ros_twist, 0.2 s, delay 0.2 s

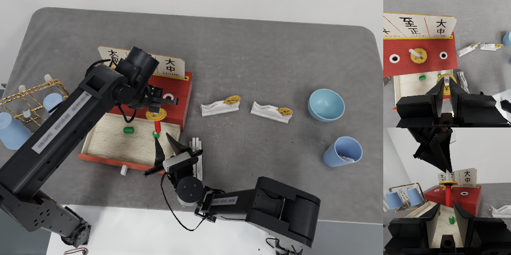R 259 70 150, 87 49 -4, 47 -86 -19, 32. L 336 95 226, 36 -21 -91, -19 -97 16, 10. Camera -1 -8 876, 38 0 -92, 5 -100 2

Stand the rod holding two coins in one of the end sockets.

right_twist: {linear: {x: 0.007, y: -0.003, z: 0.003}, angular: {x: 0.00, y: 0.00, z: 0.00}}
right_gripper: {position: 0.034}
left_twist: {linear: {x: 0.099, y: -0.026, z: 0.026}, angular: {x: 0.12, y: -0.64, z: 0.15}}
left_gripper: {position: 0.000}
